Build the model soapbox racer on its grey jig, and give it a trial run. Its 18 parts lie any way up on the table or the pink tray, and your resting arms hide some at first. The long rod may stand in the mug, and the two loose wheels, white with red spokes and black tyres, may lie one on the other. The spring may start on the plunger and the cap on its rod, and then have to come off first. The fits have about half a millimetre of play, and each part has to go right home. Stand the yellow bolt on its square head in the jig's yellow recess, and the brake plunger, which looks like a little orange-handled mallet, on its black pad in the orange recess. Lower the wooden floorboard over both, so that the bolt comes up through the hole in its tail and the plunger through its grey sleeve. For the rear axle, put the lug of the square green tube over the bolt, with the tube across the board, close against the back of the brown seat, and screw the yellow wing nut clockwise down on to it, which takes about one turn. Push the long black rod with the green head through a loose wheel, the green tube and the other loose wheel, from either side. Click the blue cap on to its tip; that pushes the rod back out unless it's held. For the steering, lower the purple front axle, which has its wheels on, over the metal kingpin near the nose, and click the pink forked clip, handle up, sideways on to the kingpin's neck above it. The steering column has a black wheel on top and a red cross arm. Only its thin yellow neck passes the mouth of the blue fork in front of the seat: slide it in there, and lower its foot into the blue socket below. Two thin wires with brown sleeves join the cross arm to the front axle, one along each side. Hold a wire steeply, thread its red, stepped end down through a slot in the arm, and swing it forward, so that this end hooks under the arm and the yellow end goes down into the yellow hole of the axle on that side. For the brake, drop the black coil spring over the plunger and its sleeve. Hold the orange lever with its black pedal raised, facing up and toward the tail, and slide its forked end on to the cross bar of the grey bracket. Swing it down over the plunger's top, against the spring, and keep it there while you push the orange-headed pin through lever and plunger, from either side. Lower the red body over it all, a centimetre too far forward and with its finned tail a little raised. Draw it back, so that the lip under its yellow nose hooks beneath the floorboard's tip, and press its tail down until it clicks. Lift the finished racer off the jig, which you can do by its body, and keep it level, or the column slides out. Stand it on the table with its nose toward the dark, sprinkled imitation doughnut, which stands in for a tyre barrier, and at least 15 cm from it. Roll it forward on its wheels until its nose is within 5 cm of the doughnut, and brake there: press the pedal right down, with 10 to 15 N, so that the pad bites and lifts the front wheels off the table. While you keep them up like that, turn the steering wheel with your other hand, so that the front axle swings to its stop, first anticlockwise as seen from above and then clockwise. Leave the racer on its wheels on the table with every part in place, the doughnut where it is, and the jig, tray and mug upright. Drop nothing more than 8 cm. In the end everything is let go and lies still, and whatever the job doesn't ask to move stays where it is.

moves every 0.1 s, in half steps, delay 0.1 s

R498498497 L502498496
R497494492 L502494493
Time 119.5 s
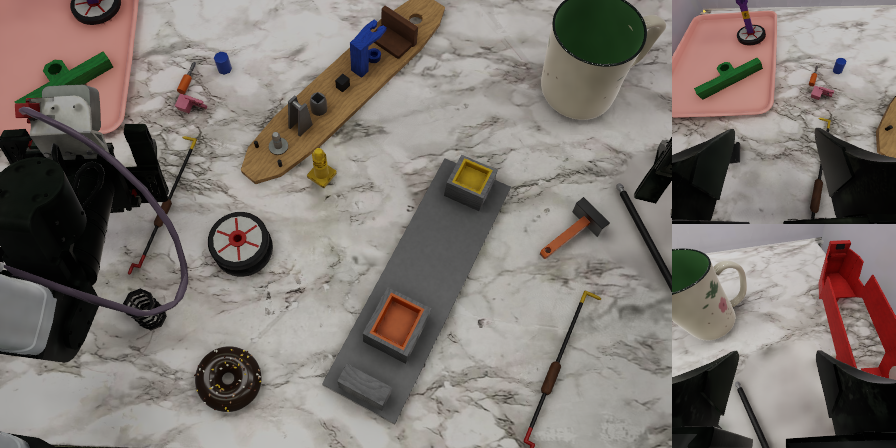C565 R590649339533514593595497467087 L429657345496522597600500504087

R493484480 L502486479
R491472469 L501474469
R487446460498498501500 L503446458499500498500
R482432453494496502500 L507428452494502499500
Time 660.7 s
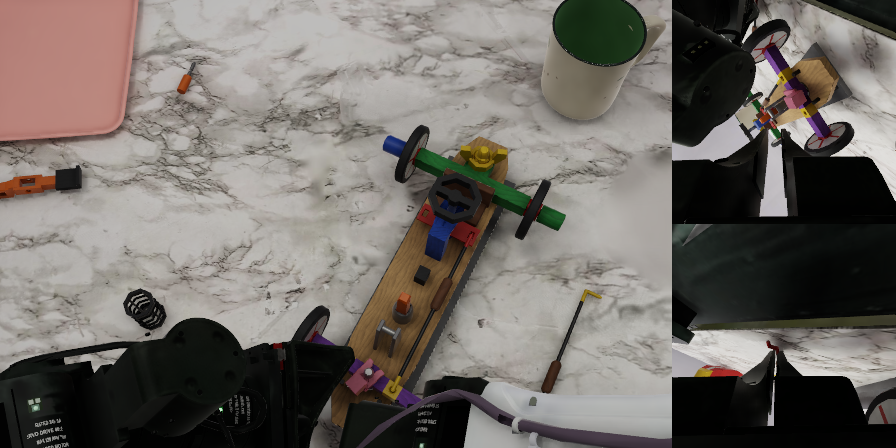C565 R539669274532595505414526544003 L490639288576564510436577497013

R502492499
R502484499
R502468499
R502452499500504503498
R502440499500514510498
R499432498502522519498
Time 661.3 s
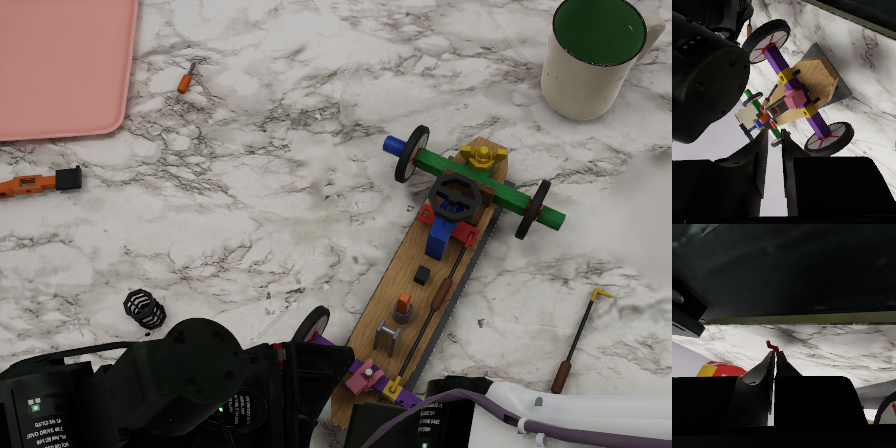C565 R542667273534594504415529544003 L490639288576564510436577497013

R504434492501540527498
R515440486500556533498
R511444484497574540498
R507448482498586544498
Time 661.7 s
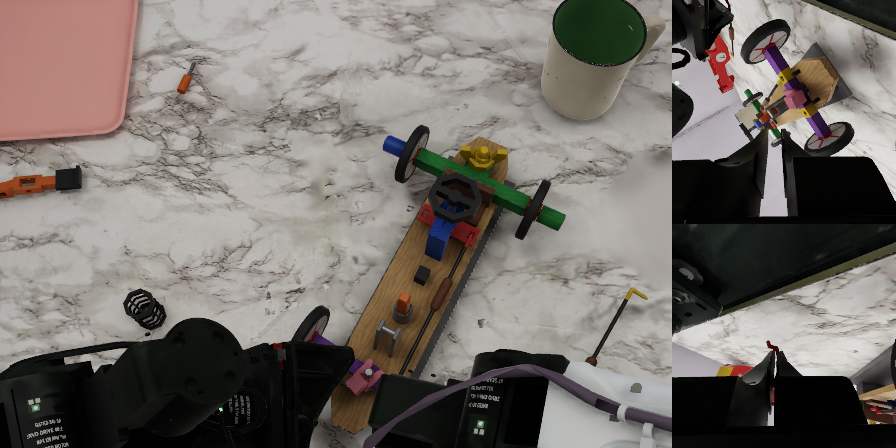C565 R544658274523597502421517559003 L490639288576564510436577497013

R487450490497596542498
R467450500497602542498
R440444517497606545498
R417434536501610547498
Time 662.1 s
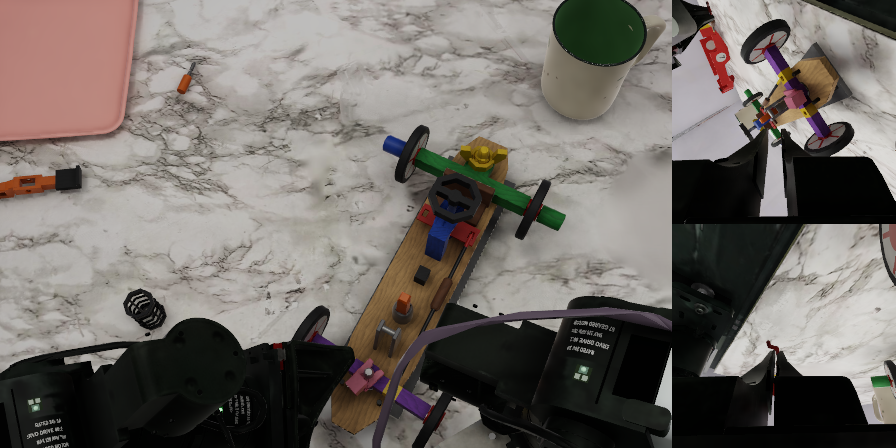C565 R546652273505600497453505588003 L490639288576564510436577497013

R405422550501610552498
R402418556500610553498
R404414565498610554498
R404412572497608555498
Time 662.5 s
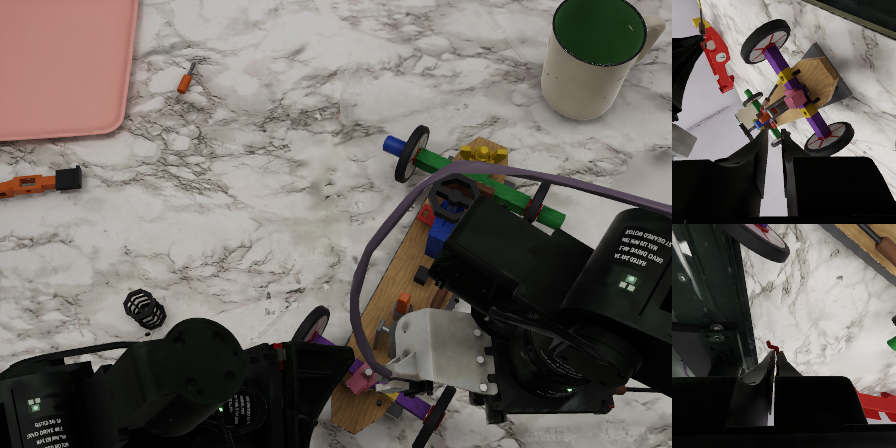C565 R538642279487599502504499600003 L490639288576564510436577497013

R406404581496608558498
R408398590496606561498
R412386599494606565498 L500492500
R417378606495604566498 L502486499
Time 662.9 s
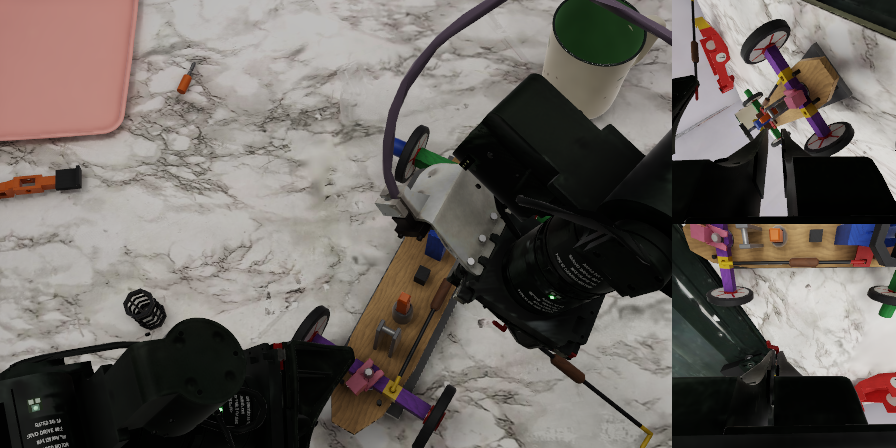C565 R530631289472595512554506584003 L490639288576564510436577497013

R424368612494602572498 L500464497500500500504
R432358616495598574498 L500444497
R442358616492596576498 L500404500499500498505
R448356620489592576498 L499384498
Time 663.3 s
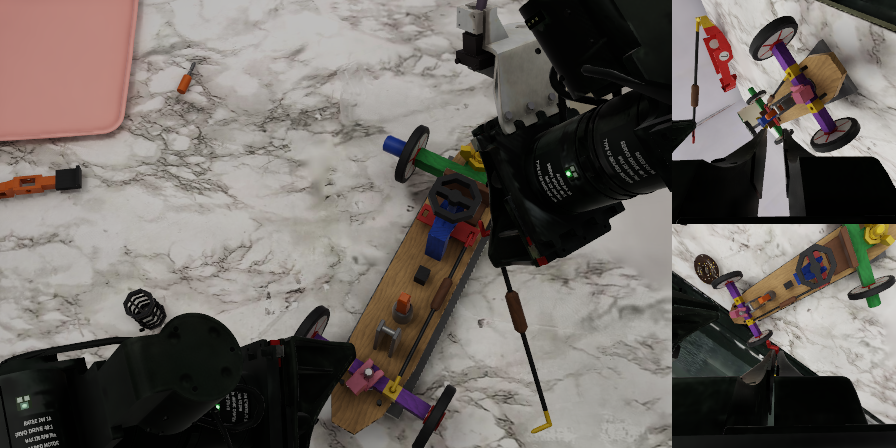C565 R524617302459588526585525546003 L490634288577563510437577497016

R450392610479584571498 L496384501496490501500
R448424604468578567498 L496396501492482503500
R445482587451568557498 L497430512486462501505
R442520576437560553498 L502454526480444497505
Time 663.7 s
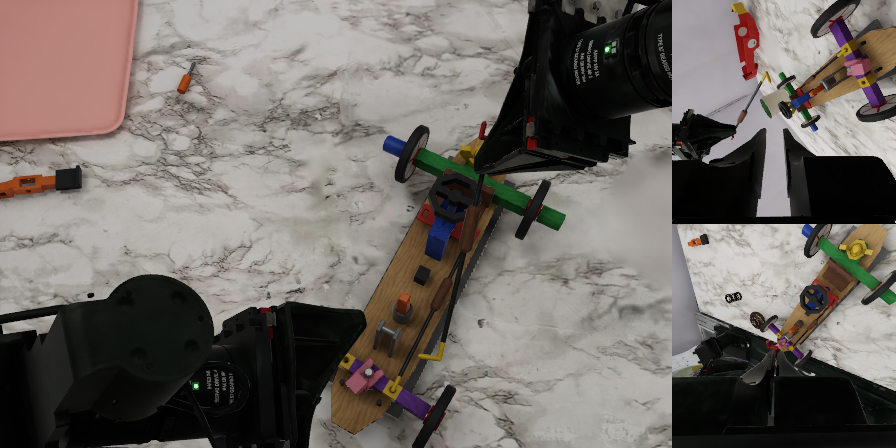C565 R521608315453582534587549500003 L492613289580558513442581497018

R441544562434550545498 L510484543474420492506
R445556549435544539498 L515498556472404486500
R449552531445532534498 L521494564475390476500
R453550518453524528498 L523482570477384467500
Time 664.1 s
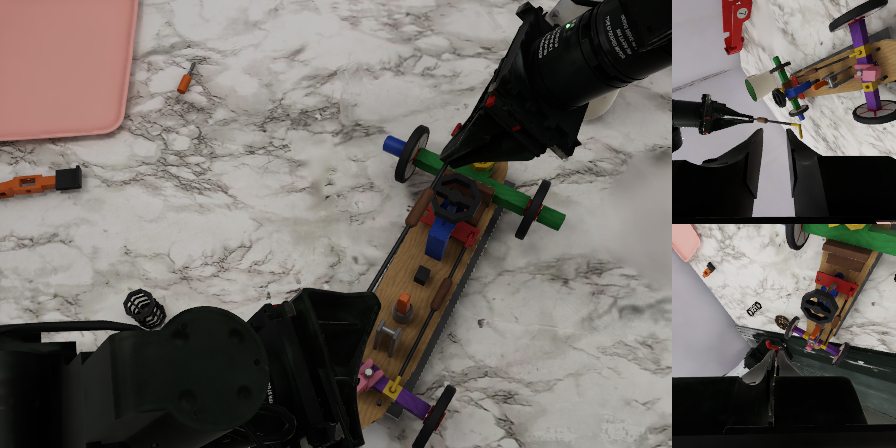C565 R517620322450585515575551458003 L494613290573561529445579472024

R462530513470514523498 L524470572480380460500
R468512514483510520498 L524466572482378456500
R475494516496506518498 L520468570483378455500
R479486518502504516498 L514476565484380459500
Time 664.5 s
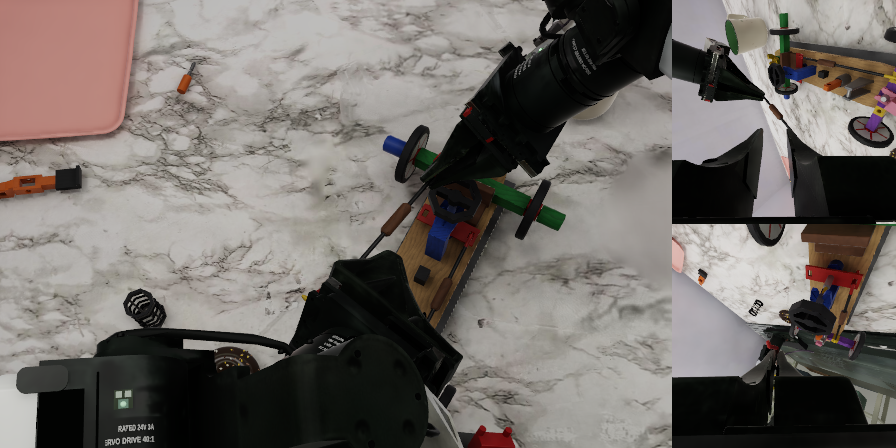C565 R514628321448585502568543441003 L499613295557559557476579443024

R480484520506502515498 L503486558483384465500
R482484519506500515498 L495492554484388469500
R483486520508500514498 L486498548486398475500
R483486520508500514498 L477504545490406480500
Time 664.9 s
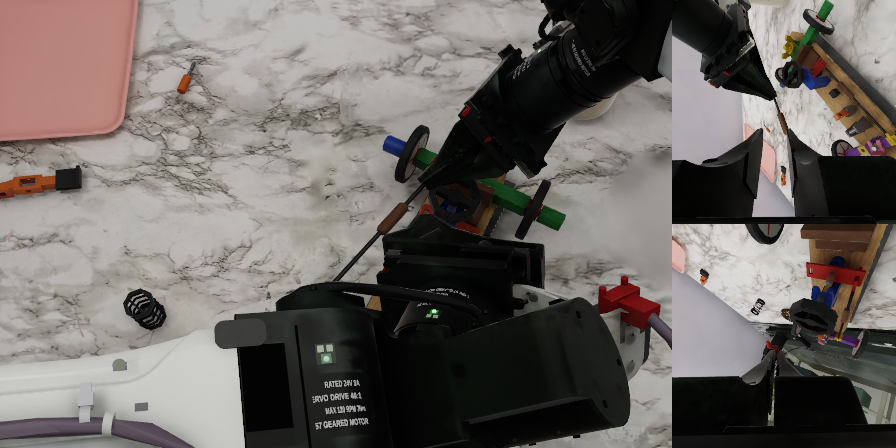C565 R513627321447585502567543440003 L508612299534558574520572434024

R486488518507500512498 L466510538493424488500
R488492514504500509498 L461514535498440494500
R493496508 L455520534500458500500
R497498502 L458518534504472502500
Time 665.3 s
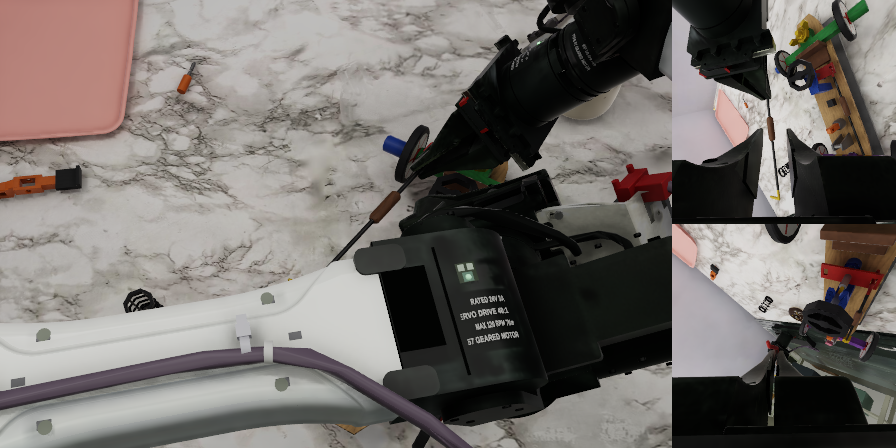C565 R511626323442582504565548441003 L509615302513562577548565440024

L467512530507482502500
L472512523508488504500
L479508516508492504500
L484500512507492502500
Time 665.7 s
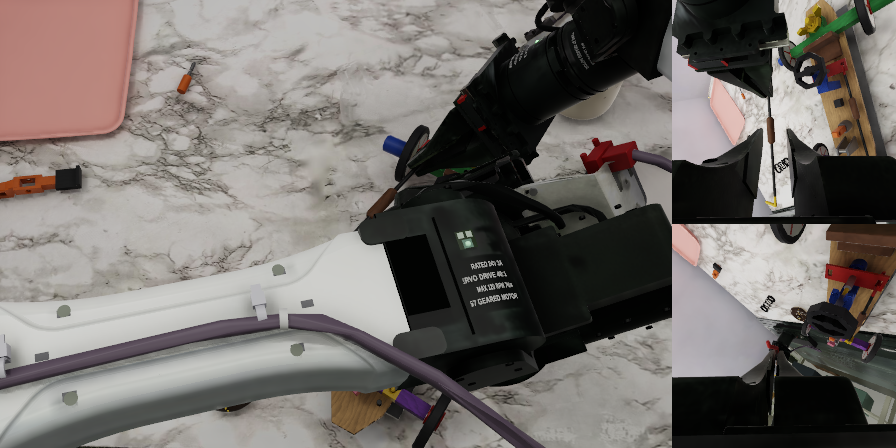C565 R511626323441581504564549441003 L506618305507563577552564443024

L486494511508492501500
L486492508508494501500
L486492508508494501500
L486492508508494501500
